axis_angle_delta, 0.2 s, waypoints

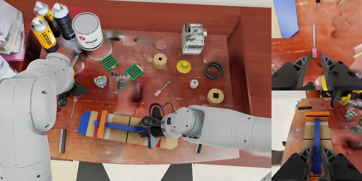R 322 0 44, 7 66 -75, 99 -10 0, 18. L 449 256 25, 7 0 -100, 10 99 0, 30. Camera 103 -12 972, 38 2 -93, 6 -100 0

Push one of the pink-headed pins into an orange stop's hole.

right position: -0.1 -0.1 -0.2; rotation: -0.91 0.31 0.28 0.2; gripper: 0.0
left position: 0.0 0.0 -0.7; rotation: -0.22 0.53 0.82 0.2; gripper: 3.1
